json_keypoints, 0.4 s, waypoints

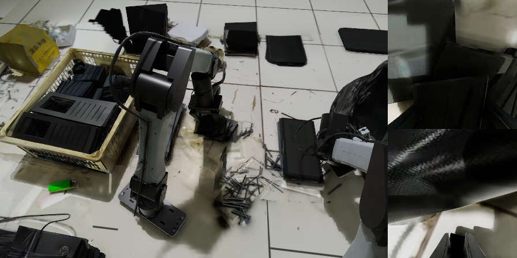R 440 -193 29, 54 -50 -68, -65 -76 3, 14. L 343 252 28, -2 -21 -98, 33 -93 19, 54. Camera -122 6 717, 48 32 -82, 55 -84 0
{"right": {"points": [375.2, -133.6, 110.5, 451.5, -180.6, 28.8, 429.1, -206.4, 30.0]}, "left": {"points": [345.5, 277.2, 145.1, 355.2, 217.8, 34.8, 330.8, 286.6, 20.7]}}

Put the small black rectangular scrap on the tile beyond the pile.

{"right": {"points": [344.7, -106.0, 199.3, 430.1, -124.7, 115.8, 419.0, -151.8, 115.6]}, "left": {"points": [304.3, 250.8, 198.4, 320.7, 203.5, 84.1, 298.6, 268.2, 74.9]}}
